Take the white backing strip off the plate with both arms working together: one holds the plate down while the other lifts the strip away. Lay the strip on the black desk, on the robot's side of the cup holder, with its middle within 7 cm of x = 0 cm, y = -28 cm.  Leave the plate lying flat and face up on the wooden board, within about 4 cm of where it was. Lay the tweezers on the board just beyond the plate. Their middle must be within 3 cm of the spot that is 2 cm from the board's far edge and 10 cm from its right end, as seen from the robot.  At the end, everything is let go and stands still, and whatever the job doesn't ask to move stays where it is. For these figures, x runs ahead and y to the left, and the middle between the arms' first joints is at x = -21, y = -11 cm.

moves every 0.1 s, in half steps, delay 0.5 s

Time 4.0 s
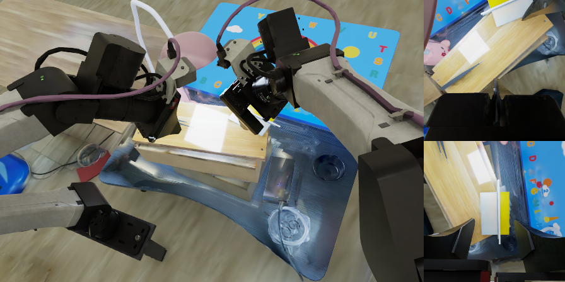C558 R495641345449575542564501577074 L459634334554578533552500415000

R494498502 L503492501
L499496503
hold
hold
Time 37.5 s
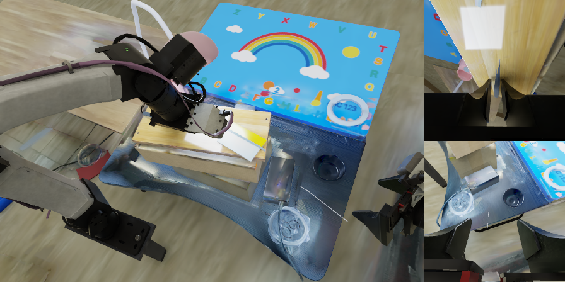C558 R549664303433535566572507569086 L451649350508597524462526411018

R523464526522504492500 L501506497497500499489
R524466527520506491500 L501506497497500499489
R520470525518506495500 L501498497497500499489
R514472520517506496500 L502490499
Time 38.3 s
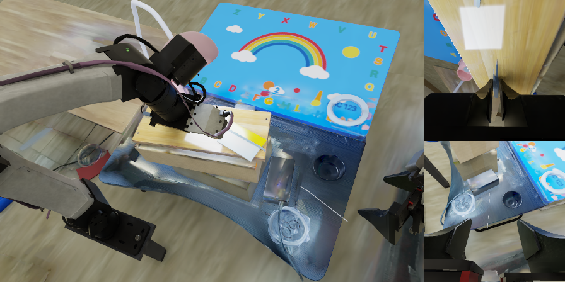C558 R550659302432533565571506571086 L451649350508597524462525411012

L503468498
L502464496
L501464497
L500466500
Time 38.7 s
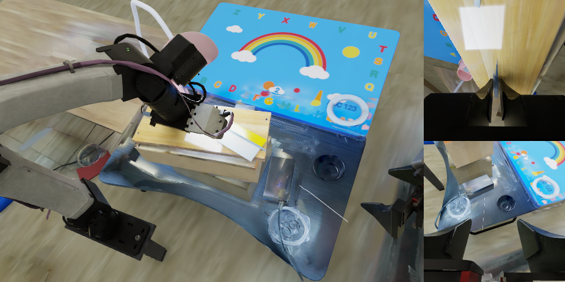C558 R551657304434530568572501569086 L451649350508597524461525411012

L500468500
L498468501
L498470501
R499502498 L498470501
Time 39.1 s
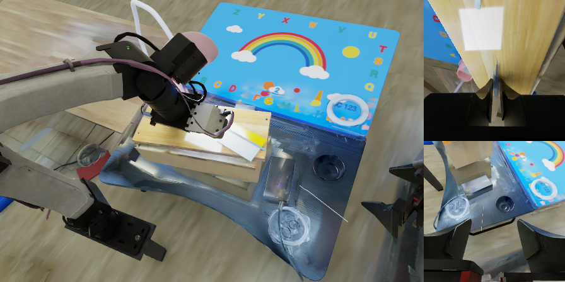C558 R551656305434530569572500569086 L451649349508597522461524411012

R499502498 L499474503
L498480501
L497486499
L497490499
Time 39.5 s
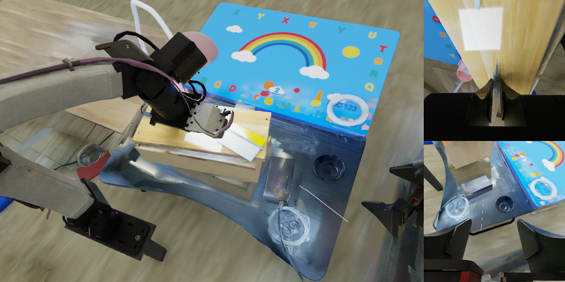C558 R551656305434530569572500569086 L451648349508597522461523411012

L498492501
L501496502
hold
hold
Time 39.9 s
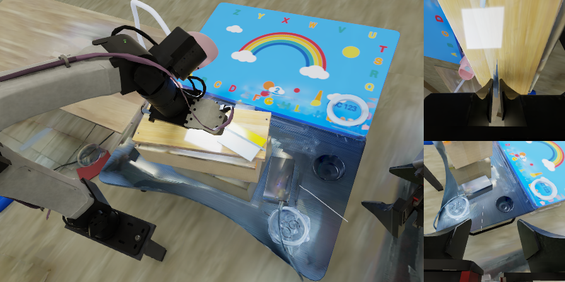C558 R551656305434530569572500569086 L452646349508597522461523411012

hold
L517498493502492499490
L533498485502482499490
L557496478503468501490
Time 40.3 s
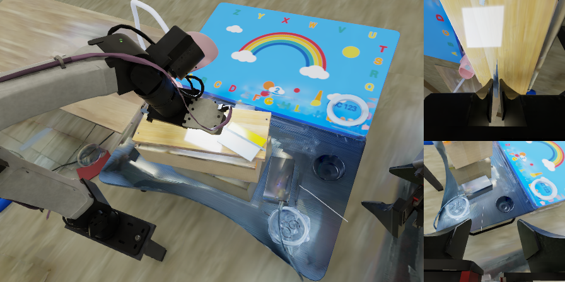C558 R551656305434530569572500569086 L451645349509597522461524411012

L572504475501458504490
L576510484497450507490
L572512492498446508490
L545512498500456507490
L543514509501460509490
L544516518499462513490
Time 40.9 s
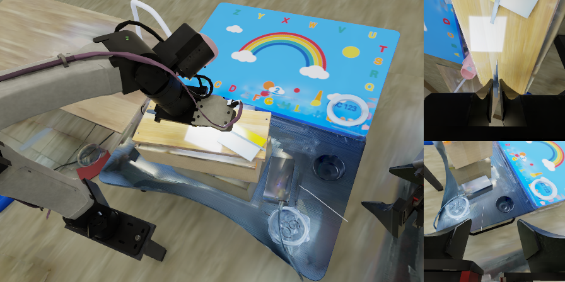C558 R551656305434530569572500569086 L459642347511596524468526409011

L544516521501470512490
L542528522501472512490
L534534521499474513490
L529542521499478513490
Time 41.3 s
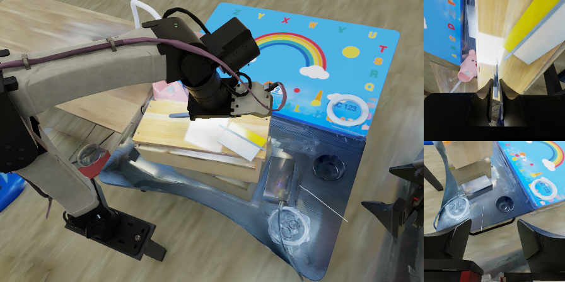C558 R551656305434530569572500569086 L472642346507597525487525404011

L515552519499484513490
L496544508499488513490
L492532506501492512490
L495526503500494510490
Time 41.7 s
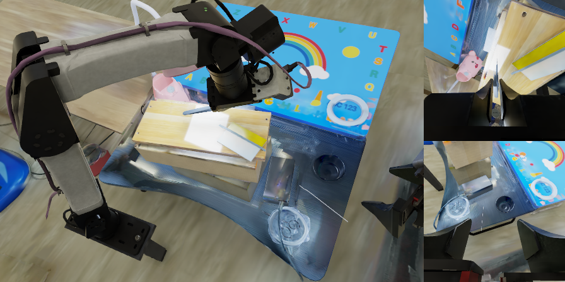C558 R551656305434530569572500569086 L480642350504597525500525403011

L493524505501496509490
L495524503501496509514
L492526503501496512510
L494524502500498510508
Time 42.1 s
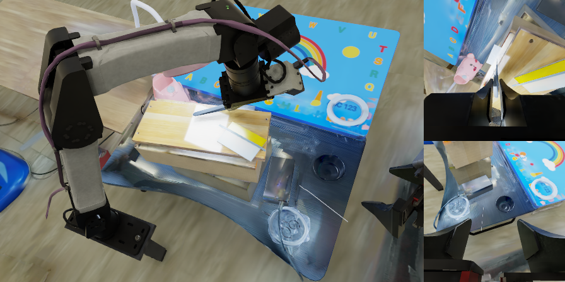C558 R551656305434530569572500570086 L485645353501597524507524403011

L494516502500498507500
L496504501
hold
L497494499500500500504
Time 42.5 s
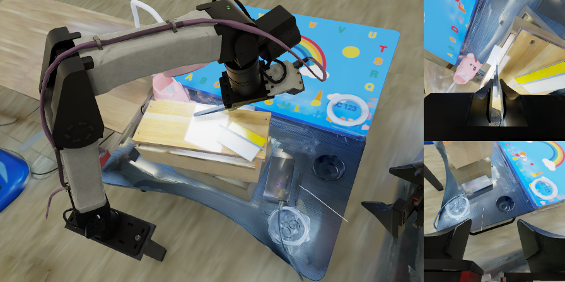C558 R551656305434530569572500570086 L485645353501597525508525403012

L499490498
L499480496
L501470494
L499454484
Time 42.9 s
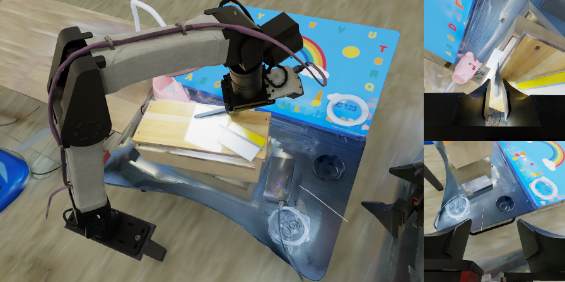C558 R551656305434530569572500570086 L484648353496597525508525404021

L493444473
L485434443
L478424418
L472422410
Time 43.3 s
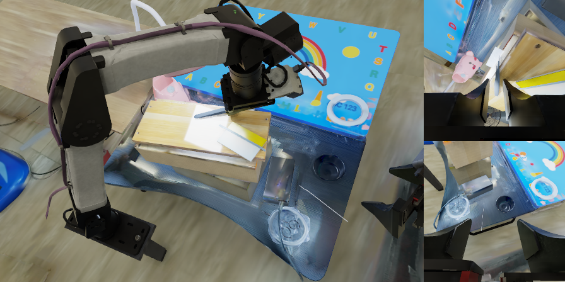C558 R551656305434530569572500570086 L484647353496597525508525404025

L469428419
L465446435
L465466446
L471478462
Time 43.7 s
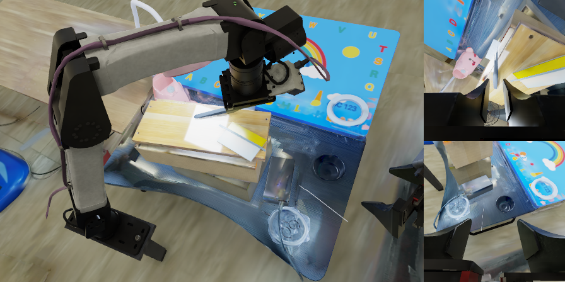C558 R551656305434530569572500570086 L484643351495597525509525404025

L475480467499500503530
L476476468500500500530
L476474468500500500519
L477474470
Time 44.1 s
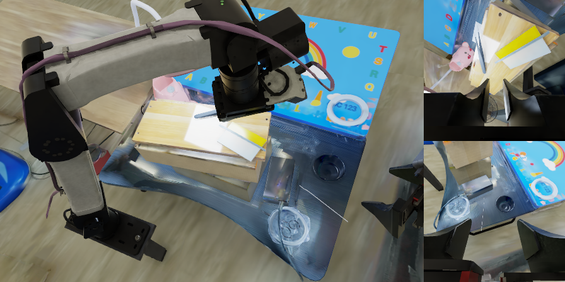C558 R551656305434530569572500570086 L483633339497597526508526404025

L476476473
L479476473
L478476471
L479478476
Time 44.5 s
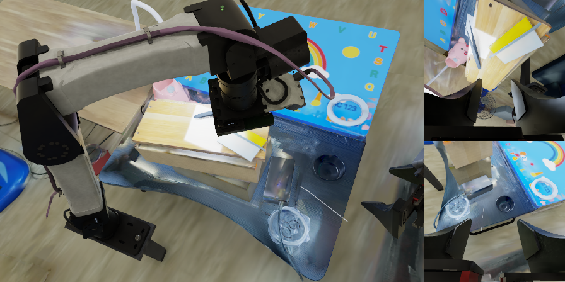C558 R551656305434530569572500570086 L481632335495597525508525404054

L480482482
L482484488
L483486490
L483486490
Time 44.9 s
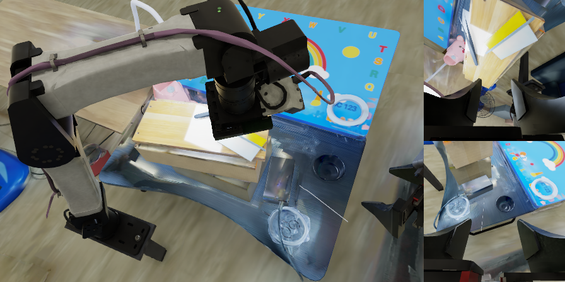C558 R551656305434530569572500570086 L480631332495597525509525404055

L483486490
L486488490
L493492493
L498498497
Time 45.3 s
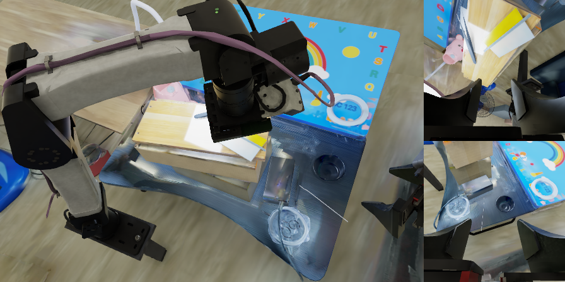C558 R551656305434530569572500570086 L480630331495597525509525404055

hold
hold
hold
hold
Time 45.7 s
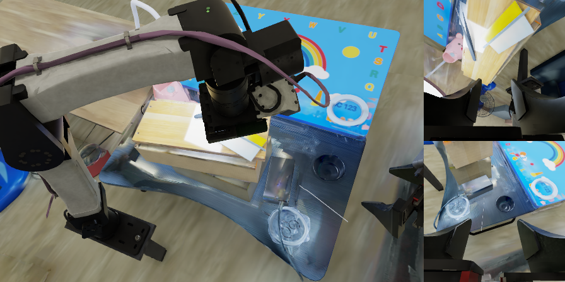C558 R551656305434530569572500570086 L478628330496597525509526404055

L504508502497508499500
L507514503494518502500
L513520505489530502507
L525522507486542500507
L533530509482550498507
L537536508479556498500
L538540510476558497506
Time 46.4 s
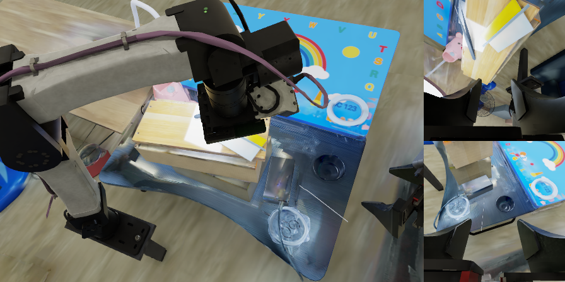C558 R551656305434530569572500570086 L477628329495597525508525404055

L540542512474558498500
L541544513476558500506
L540548512476554500500
L537546508478544500500
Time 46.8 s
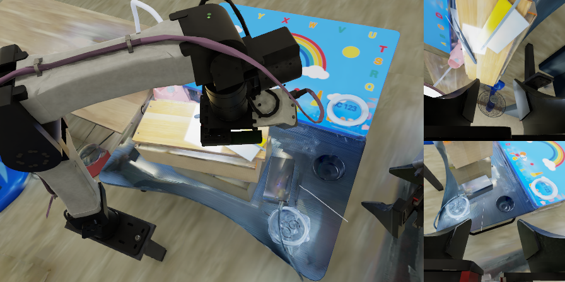C558 R551656305434530569572500570086 L477630330495597523493522403062

L533542506480538499500
L532538507482536498500
L532538507482536498500
L529534507484528499500
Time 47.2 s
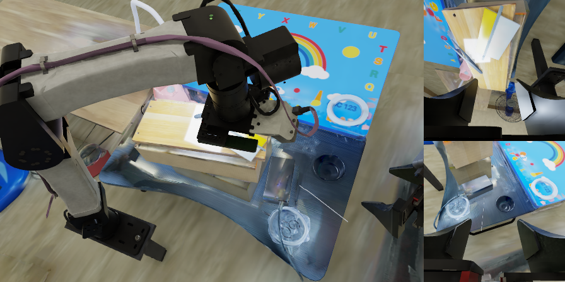C558 R551656305434530569572500570086 L480633331498599514466513407070

L528536505484526499500
L528534505484526499500
L526530506486520497500
L523526506488514496500
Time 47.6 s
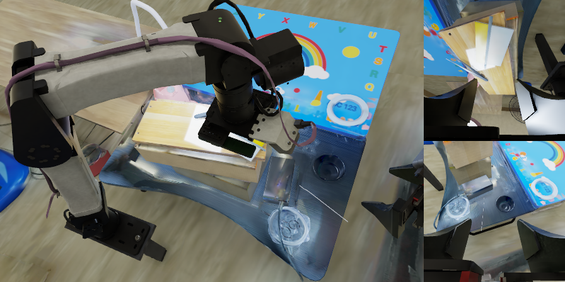C558 R551656305434530569572500570086 L482636332498600509450506414071

L523522506489508495500
L522520504489506495500
L522520504489504495500
L522520504489504495500
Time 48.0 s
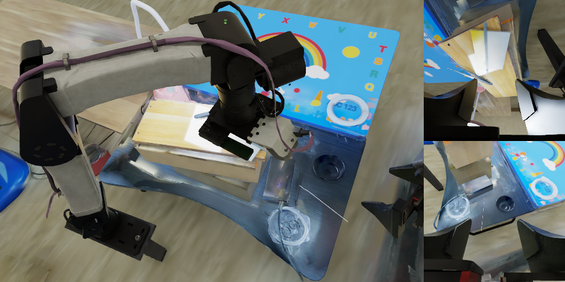C558 R551656305434530569572500570086 L483638332497600505440502420071

L521516505492504496500
L518506502497502495500
L514496500498502494500
L507496500
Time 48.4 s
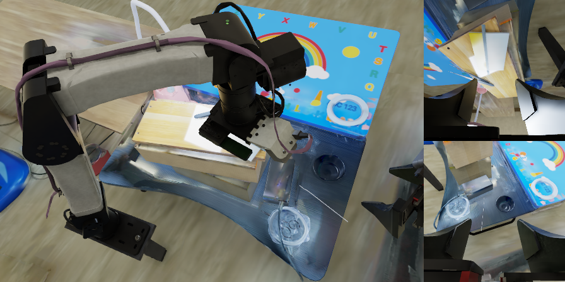C558 R551656305434530569572500570086 L483639333497600504438501422071

hold
hold
hold
hold
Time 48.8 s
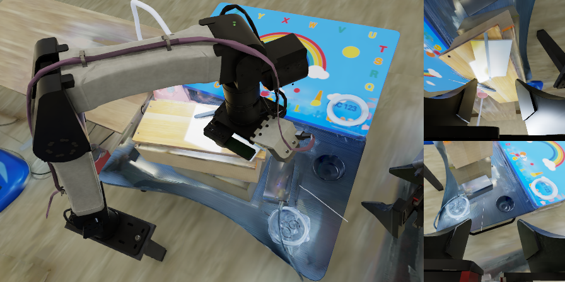C558 R551656305434530569572500570086 L485642333497600500436498423071

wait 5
L498514504501498502505
L499528506501498502505
L500542507
L499548506
L502544506
L503538505
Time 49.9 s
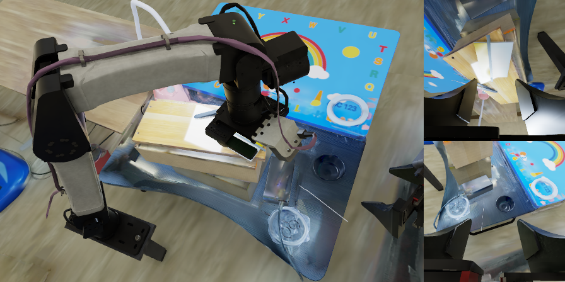C558 R551656305434530569572500570086 L486642333499600499436499423071

L502532503
L499528503
L496522501
L496520501
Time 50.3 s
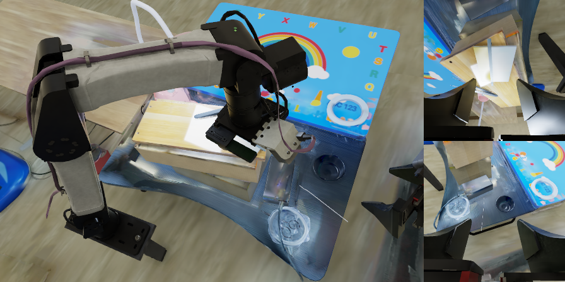C558 R551656305434530569572500570086 L486645334499600499436499423075

L493518500
L493518500
L493518500
L494516502
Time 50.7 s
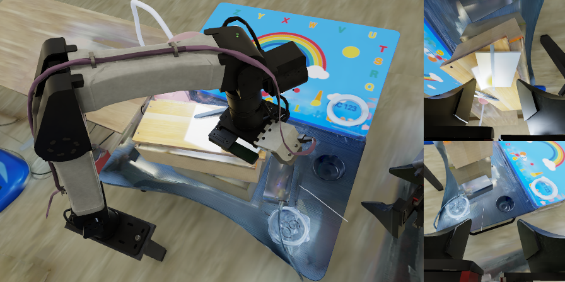C558 R551656305434530569572500570086 L487648334501600500436500423075

L496510501499500503492
L496508501501500502492
L496508501499500503486
L496506501499500503491
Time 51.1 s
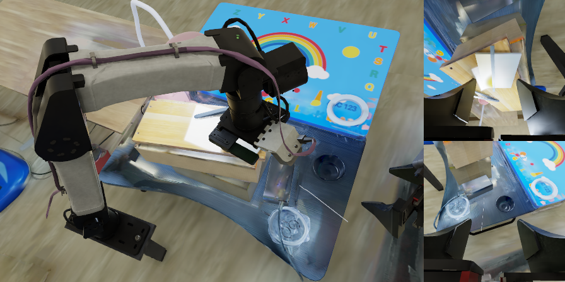C558 R551656305434530569572500570086 L487649334501600500437500423075

L497506499499500503485
L497506499499500503490
L497506499499500503491
L497504499499500503492
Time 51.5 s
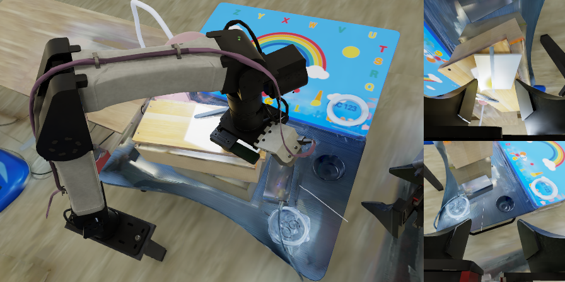C558 R551656305434530569572500570086 L487650334500600500437500423067

L497490499499500503492
L497476499
L497472499
L500466500
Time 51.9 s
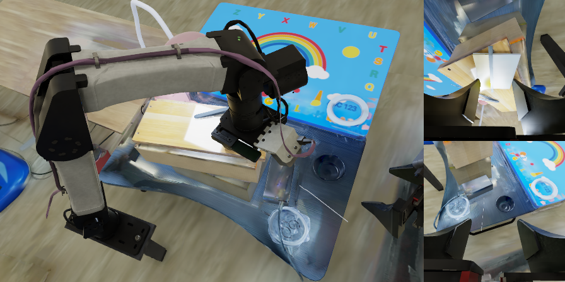C558 R551656305434530569572500570086 L487650334500600500436500423059

L508468509500494500490
L516468516500490500490
L524472525502486499490
L525474526502484499490
L522478521500482500490
L517478518500482500490
L508484509500486500490
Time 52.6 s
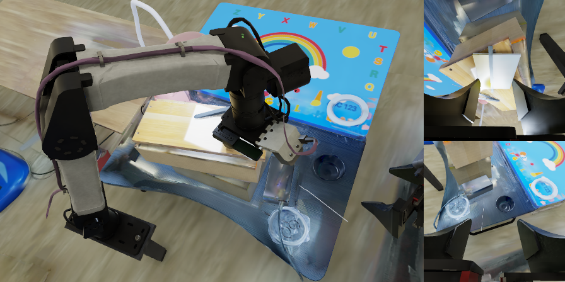C558 R551656305434530569572500570086 L487649335498600500437498422059

L502488503500490500490
L497492499500494500490
L497494499500494500490
L497496499500494500490
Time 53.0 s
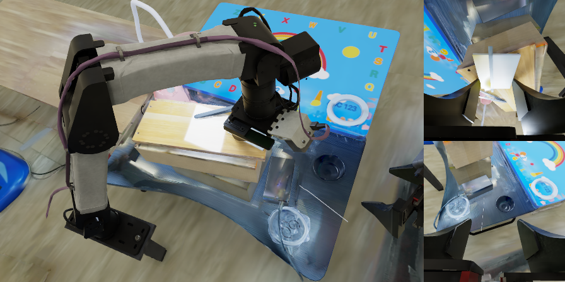C558 R551656305434530569572500570086 L492649340499600500441499419059

L497498499500494500490
L497498499500494500490
L497498499500494500490
L497498499500494500518
L497498499500494500518
L497496499500494500514
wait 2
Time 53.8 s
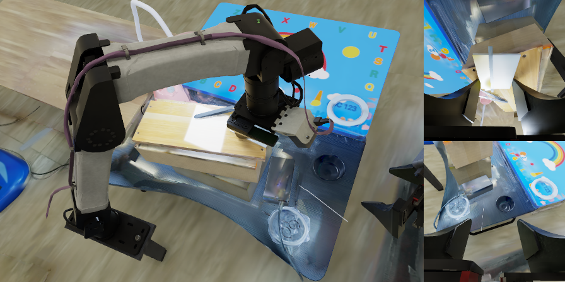C558 R551656305434530569572500570086 L493650341499600500443499418059

hold
L500484500
L498474501
L498458501
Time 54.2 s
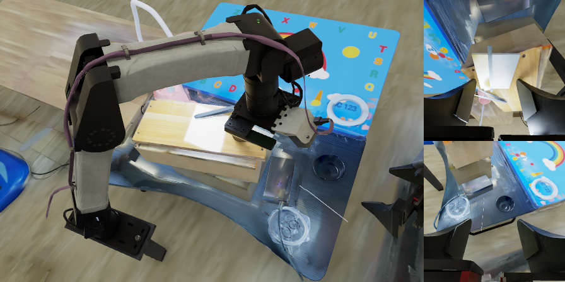C558 R551656305434530569572500570086 L493650340498600500444499417075

L500442500
L498426494
L492422488
L478424479
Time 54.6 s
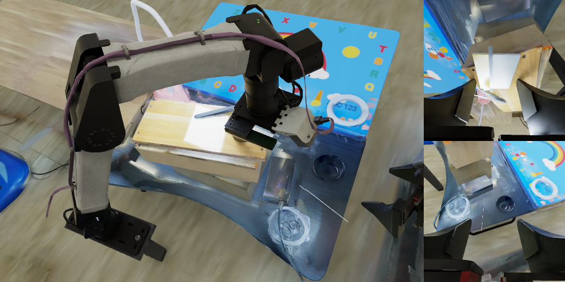C558 R551656305434530569572500570086 L493650340499600500445499416075

L471424472
L464430462
L462428458
L471434464
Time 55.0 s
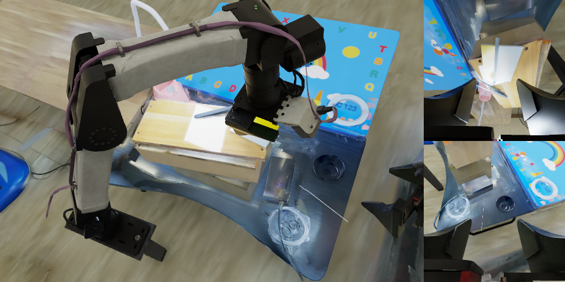C558 R551656305434530569572500570086 L494643342501600501446501416075

L478438469503504493500
L484450473502506496500
L487458477502506496500
L490462478501506497500
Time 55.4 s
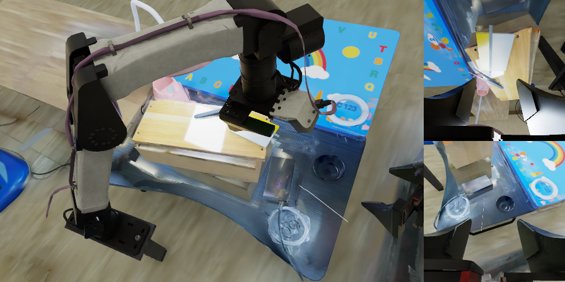C558 R551656305434530569572500570086 L491638340497600499448497415075

L490462478502506496500
L492464481502504496500
L495472489
L496486498
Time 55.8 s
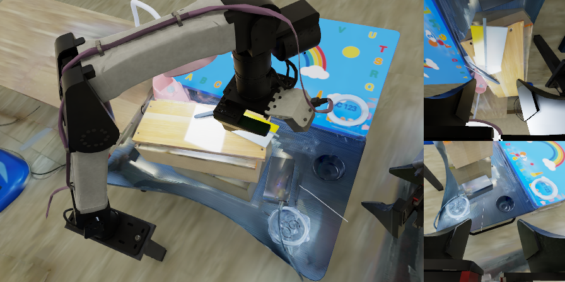C558 R551656305434530569572500570086 L489635339497600499448498415075

hold
L505500504
L505500504
L505500504
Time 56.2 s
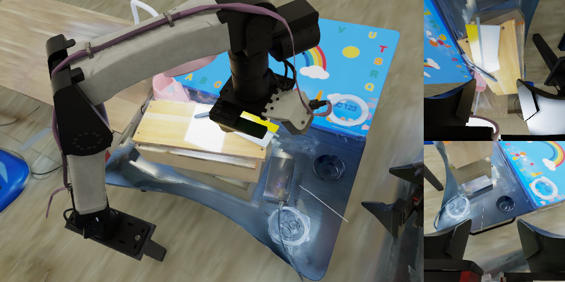C558 R551656305434530569572500570086 L488631336498600499446498416075

L504502502
L504502502
L504502502
L504502502
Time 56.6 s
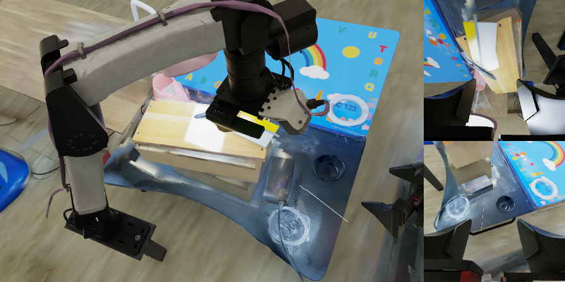C558 R551656305434530569572500570086 L487630336498600500446499416075

L501504502
L501506502
L501506502
L501506502
L501506502
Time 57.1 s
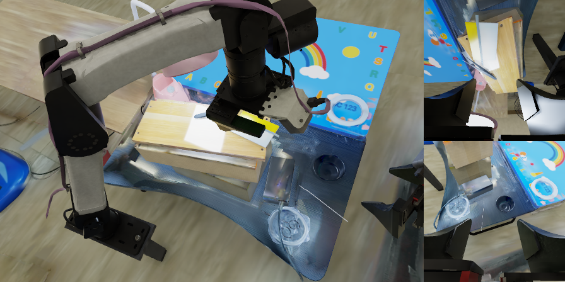C558 R551656305434530569572500570086 L488630336499600500446499416075

L501506502
L500506500
L500506500
L500506500
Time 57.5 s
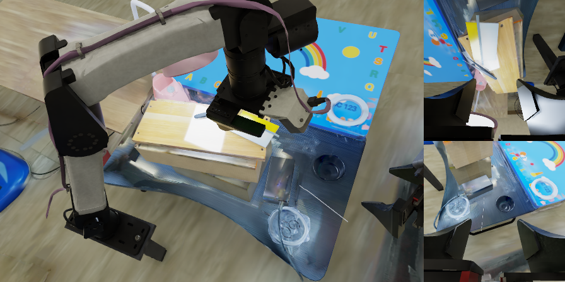C558 R551656305434530569572500570086 L488629336499600500446500416075

L500506500
L500506500
L500504500
L500504500
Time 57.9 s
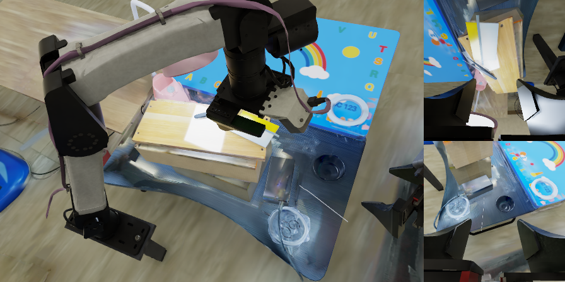C558 R551656305434530569572500570086 L488629336499600500446500416075

done
